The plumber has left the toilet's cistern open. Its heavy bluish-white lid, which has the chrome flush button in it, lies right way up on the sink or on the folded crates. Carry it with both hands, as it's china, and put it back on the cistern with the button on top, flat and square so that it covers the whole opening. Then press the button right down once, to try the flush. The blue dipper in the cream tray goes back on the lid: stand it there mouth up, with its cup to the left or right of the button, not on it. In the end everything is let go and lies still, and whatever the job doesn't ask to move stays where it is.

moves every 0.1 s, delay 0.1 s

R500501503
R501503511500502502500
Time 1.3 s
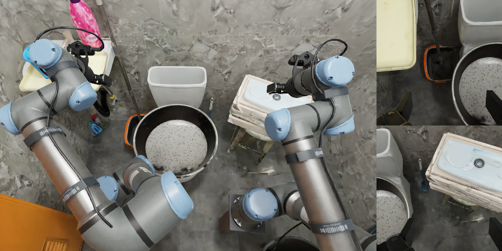C559 R593660385502586551600501495087 L411663396503588547600500494087

R502506524500504504500
R505511538501506506500
R510516550501507507500
R518523559502508508500
R527531565502510509500
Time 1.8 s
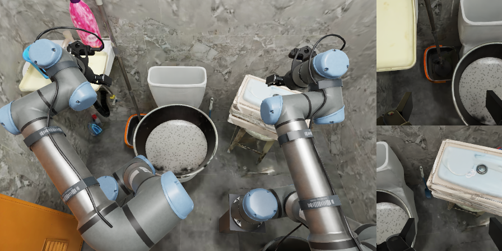C559 R595664399500586552599508487087 L411663396503588547600500494087

R537537568503511510500
R548544568504511511500
R559552565505511511500
R569559558506512510500
R577565549506512510500
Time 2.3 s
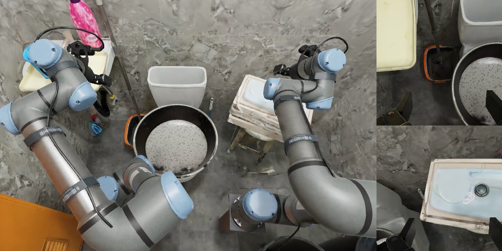C559 R615683428495582557593525472087 L411663396503588547600500494087

R582569537506512510500
R584572525507511509500
R582571513507510508500
R577569503507509507500
R569564495506508506500
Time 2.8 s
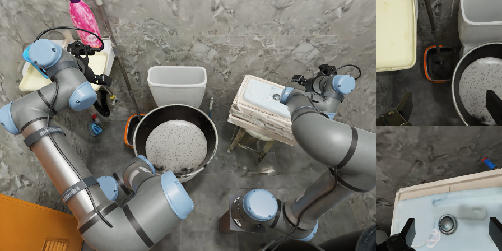C559 R651714441495574567582541460087 L411663396503588547600500494087

R559557489506507505500
R548547487505506504500
R535536488504505503500
R521522492502503502500
R509510496
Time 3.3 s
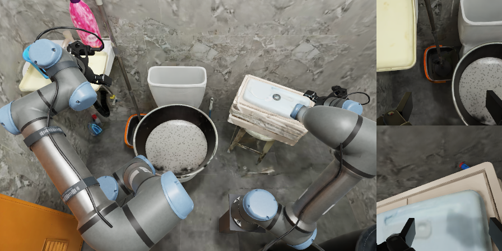C559 R674735437497569573575549456087 L411663396503588547600500494087

R502503499
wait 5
L500499503
L499497512
L499493526502501500500
L499490541503501500500
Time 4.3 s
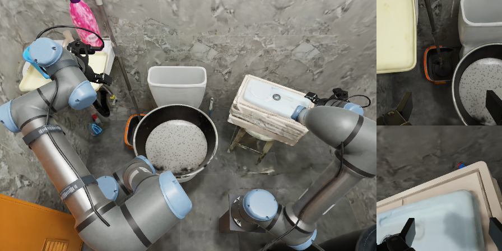C559 R676737436497568573575550456087 L411663398503588547600500494087

L503489556505502500500
L509490571505502499500
L519493585506503499500
L532497596507503498500
L549504605508503497500
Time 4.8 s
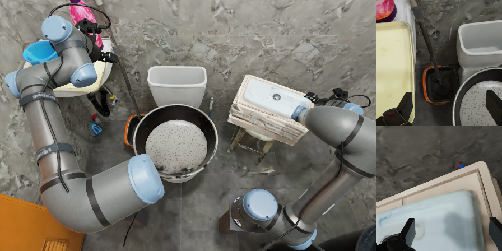C559 R676737436497568573575550456087 L414659423505585553600500491087

L569512610509503494500
L590522612509504493500
L612533606509505491500
L579525566506503494500
L591532557506503493500
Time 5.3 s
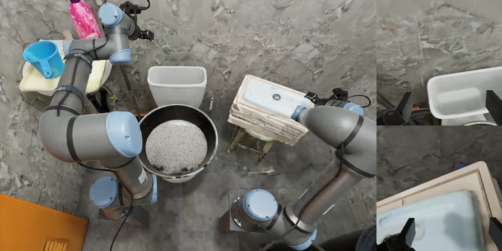C559 R676737436497568573575550456087 L451667475516575564598492485087

L612540553507504491500
L603538546505504492500
L609542532504504491500
L625550522505504489500
L614547518504505490500
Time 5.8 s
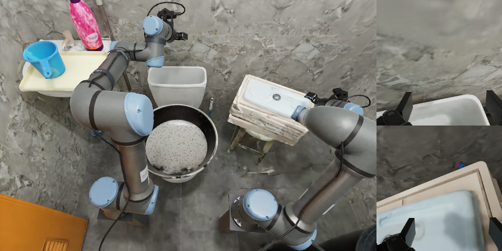C559 R676737436497568573575550456087 L495683495528567569596481479087

L611550503503505490500
L620555490503505489500
L609550489503504490500
L598551478502504490500
L599552468501505489500
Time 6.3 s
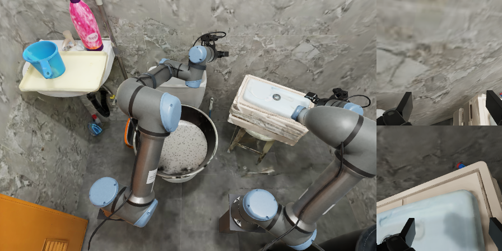C559 R676737436497568573575550456087 L547707494544557569590467470087

L589547470501505490500
L575543466500504492500
L569541463500504492500
L584552451499505490500
L560539461499504492500
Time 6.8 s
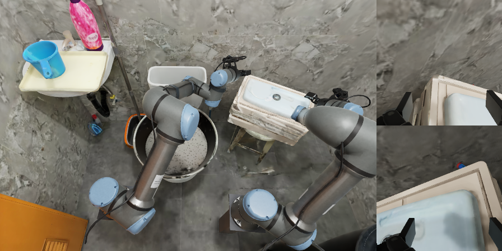C559 R676737436497568573575550456087 L585728478557549566582455464087

L536524475500502495500
L516511489
L504503497
hold
hold
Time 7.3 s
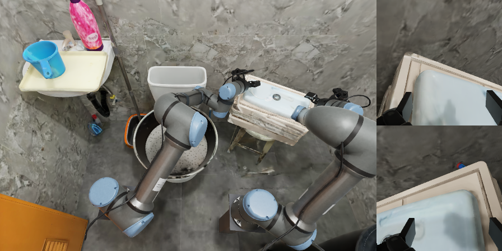C559 R676737436497568573575550456087 L598736470561546565578450462087

hold
R499506500 L500506499
R497512501 L500512499
R496515500 L500515499
R496515500 L502516498
R497515500 L503515498
R496515502 L505515497
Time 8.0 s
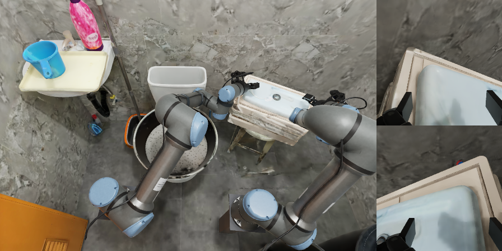C559 R675741436497568573575550456087 L597740470561546565578450462087

R495514502 L506513497
R493511503 L508510496
R492508503 L508507496
R493504503 L507503497
R494502502 L506502497
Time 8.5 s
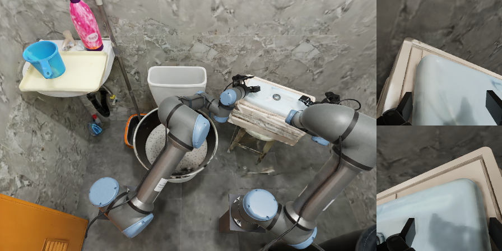C559 R672746438497568573575550456087 L600745468561546565578450462087

R495502501 L506501497
R494501501 L506501497
R495501501 L505501494499500500500
R495501500499498501500 L504501491499499500500
R496501499500496501500 L503501486499498500500
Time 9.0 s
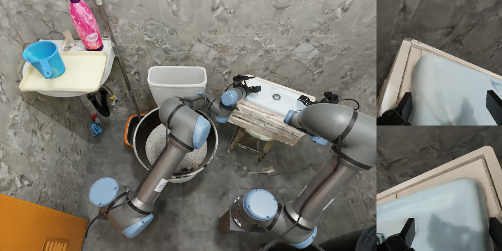C559 R671746438498568573575550456088 L601746469560546566578450463087

R496501499500495501500 L503501484500498500500
R497500499500496500500 L504500486
R497501500500497500500 L504500487500499500500
R497500499500497501500 L504500486499499500500
R497500499500497501500 L504500485499498500500
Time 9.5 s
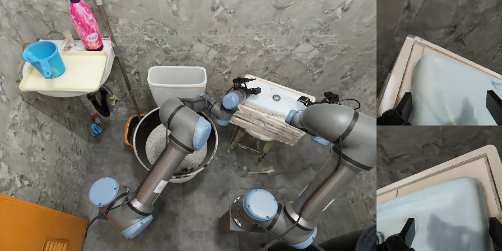C559 R671747438495568573577549459088 L600746465557546568580450466087

R497500499 L505500488
R497500500500498501500 L505500489
R497500499500497501500 L505500488500500500500
R497500499500497501500 L505500487
R497500499 L505499488500499500500
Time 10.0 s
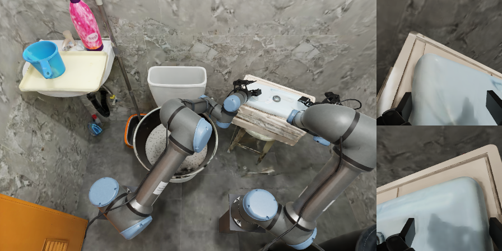C559 R671747437493568573578549461088 L599746463555546570581451469087

R497500500500498501500 L505499489
R497500500 L505499489499500499500
R497500500500497501500 L505499490
R497500500 L505499490499500499500
R496500500 L505499490
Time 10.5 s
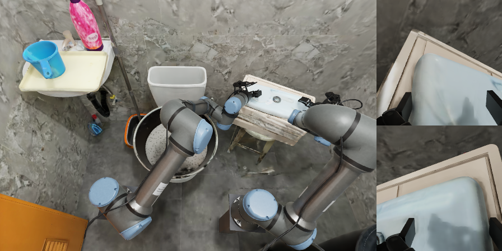C559 R671747437491568572579549463088 L599746461553546571582450471087

R496500500 L505499491500500500500
R496500500500498501500 L506499491
R497500500 L506499491500500500500
R497500500 L506499491
R497500500 L506499491
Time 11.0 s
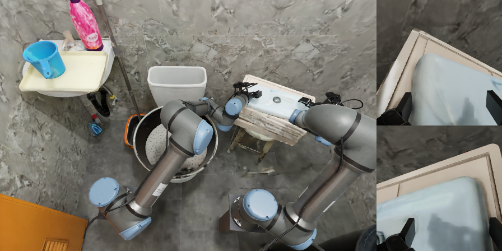C559 R671747437490568572579549464088 L599746459552546572582451472087

R496500500500498501500 L505499491
R496500500 L505499491500500499500
R496500500 L505499491
R497500501 L506499491
R497500501500498500500 L506500491
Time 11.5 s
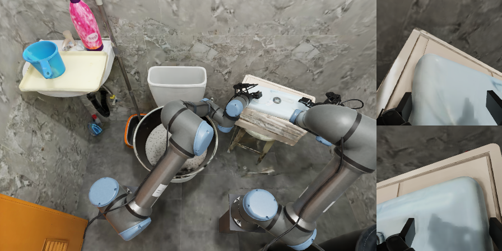C559 R672747436489569572580549465088 L598746458551546573583450473087

R497500500 L506500491499501500500
R496500500 L506500492
R496500500 L506500493
R496500500 L506499493
R496500500 L506499493
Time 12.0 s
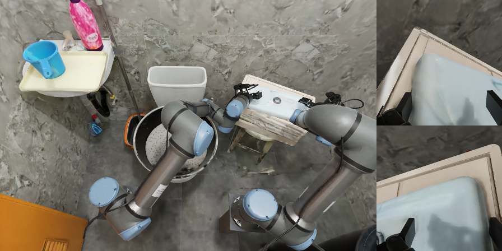C559 R672747436489569572580549466088 L598746457550546573583450474087

R496500500 L506499493
R496500500 L506499494
R496500500 L506499494
R496500500 L506499494
R496500500 L506499494
R496500500 L506499494
R496500500 L506499494
R496500500 L506499494
R496500500 L506499494
R498500499 L506499491
R499500498500498501500 L507499489500500500500
R502500495500497501500 L509499484
R503500494500497501500 L510499482500498499500
R504500493500497501500 L511499480
R504500493500497501500 L511499480500498499500
R504500493500496501500 L511499480500499500500
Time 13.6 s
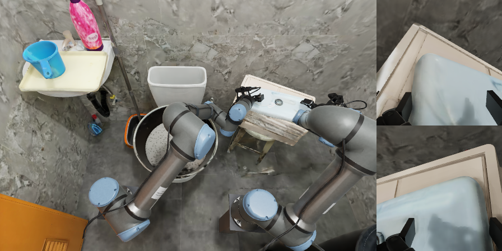C559 R674747434486569571581549468088 L600746453548546575584450477087

R504500493500496501500 L511499480499498500500
R504500494500496501500 L511499480
R504500493500497501500 L511499480499499500500
R504500493500497501500 L511499481500499500500
R504500493500497501500 L511499481500498499500
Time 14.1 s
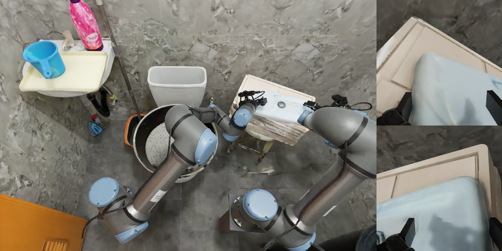C559 R677747431483569571582549472088 L602746446545546576585451480087

R504500493500497501500 L512499481500498499500
R504500494501497501500 L512498481
R504500493501497501500 L512499481500499500500
R504500494500496501500 L511499481500499500500
R504500493500496501500 L511499480500498499500
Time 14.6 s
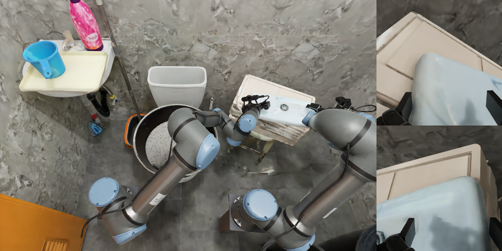C559 R680747427480568570583550476088 L605746440542546578585451484087

R504500493500496501500 L511499480500498499500
R504500493 L511499481
R503501493500497500500 L511499481500499500500
R502501495 L510499484499499500500
R502500495500497501500 L510499485
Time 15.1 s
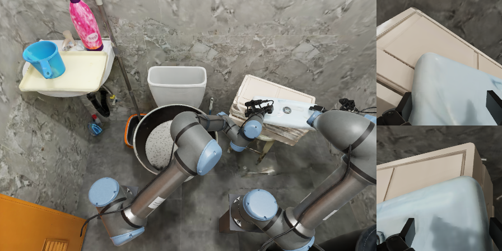C559 R683747424477568569585549479088 L608746433538546580586451487087

R502500498 L503498492499500498500
R503500499500499503500 L497498496500501497500
R505500503501500505500 L492498496500501495500
R509500504501500506500 L490498496499500494500
R509500504501500506500 L492497495499500494500
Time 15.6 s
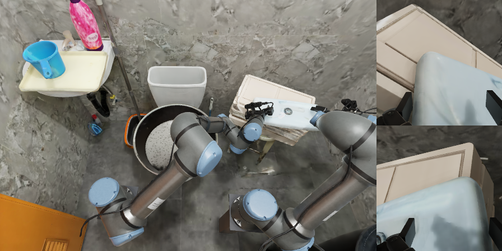C559 R684746424474567569584552481088 L607746431539545580585448488087

R508501504501500506500 L493498495499500494500
R506502505501501506500 L494499494500500494500
R506502505501501506500 L494500493499500493500
R504502503501500505500 L496499495499500495500
R504502502501500505500 L497500496499500496500
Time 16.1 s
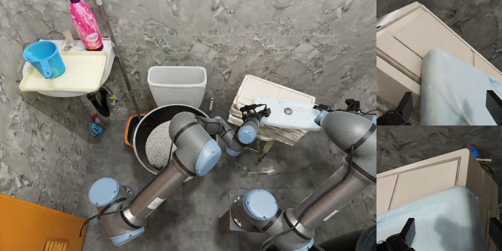C559 R688747427468563571578560482088 L604747428544542579579440489087

R503504503501500505500 L498501497500500496500
R503504503501500505500 L498502496500500495500
R503504503501500505500 L498504496499500495500
R502503502501500503500 L498504497499500496500
R502503502501501503500 L498504497499500497500
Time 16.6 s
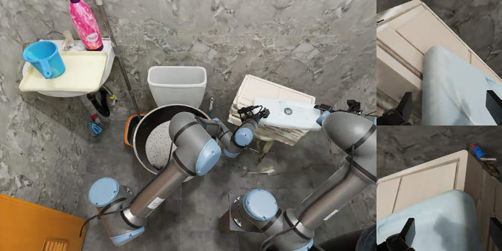C559 R689748428463559571573566484088 L603747426547540579574434489087

R501503501501500503500 L499505498500500497500
R501503501500500504500 L499505498499500497500
R501503500500500503500 L500505498499500497500
R501503500500500503500 L499503499499500497500
R502503500 L499503499
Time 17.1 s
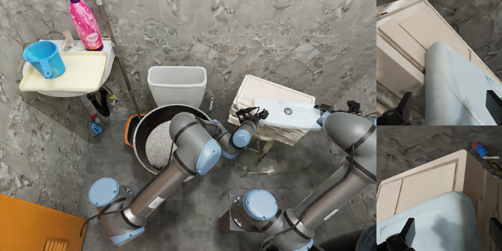C559 R689749429460557572570569484088 L603748425549539578571431490087

R501503501501500503500 L499504499500500498500
R501503500 L499504499500500498500
R501502500501501503500 L500504499500500497500
R501501500500500503500 L500504499499500497500
R501501500501500503500 L501504499499500497500
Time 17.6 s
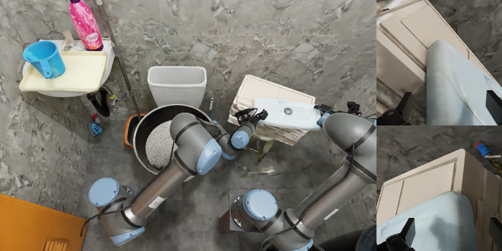C559 R689750429458555573568572485088 L603749424550536578569428490087

R501501500501500503500 L501502500499500497500
R501502499501500503500 L501503499500500497500
R501502499500500504500 L501503500500500497500
R501502499500500503500 L501503500500500497500
L501502500
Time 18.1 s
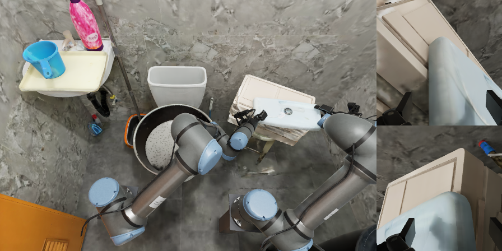C559 R689751430455552573564575486088 L603750424552535578565425490087

hold
hold
hold
R500500500500500500460 L500500500500500500460
R500500500500500500460 L500500500500500500460
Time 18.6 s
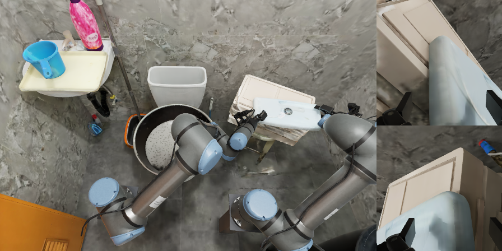C559 R689751430455551573563576486087 L603751424553534578564424490086

R500500500500500500460 L500500500500500500460
R500500500500500500460 L500500500500500500460
R500501500500500500460 L500500500500500500460
R500499499500500500460 L499501500499500500460
R500499499500500500460 L500501500499500500460
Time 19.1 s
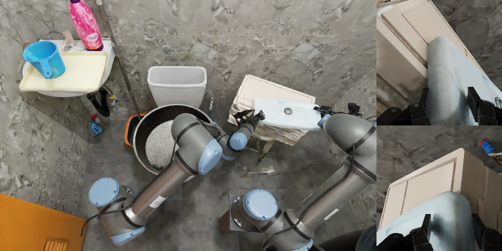C559 R689751430455551573563577486051 L604750424553534578563423490049

L500502500499500500460
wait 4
R500496499 L499498500
R500493499 L499496500
R499488500 L499490500
R499482501 L499484500
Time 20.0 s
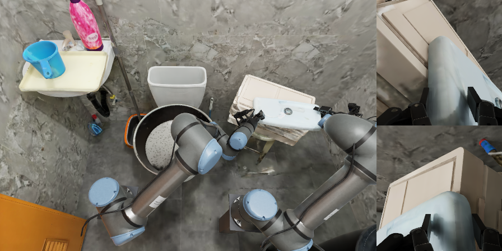C559 R689751429454551573562577486051 L603750424553534578563423491048

R498477502 L498479501
R497476503 L497478502
R495477503 L495478502
R494478504 L494479503
R493478504 L493479503
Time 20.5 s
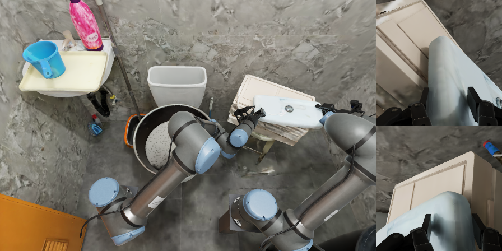C559 R688744430454551573562577485051 L602744424553535577564424491048

R492479505 L493480503
R494484503 L495485502
R497489502 L498490501
R500493501 L500494500
R500493501 L500494500
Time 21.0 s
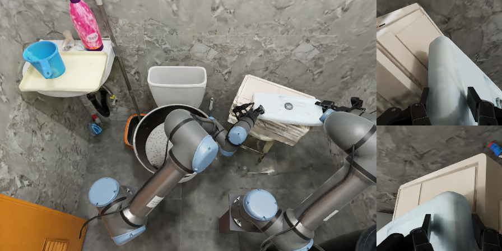C559 R686740430454551573562577485051 L600740425553535578564424491048

R500493501 L500494500
R500493501 L500495500
R500494501 L500497500
R500497501
R500498501
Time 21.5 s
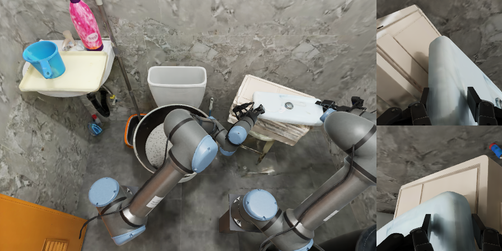C559 R686739430455551573563577486051 L600739425553534578564423491048

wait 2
R495496503 L496497501
R490493504 L491494503
R489493504 L490494503
R489494503 L490495503500499501490
R488494504 L489494504
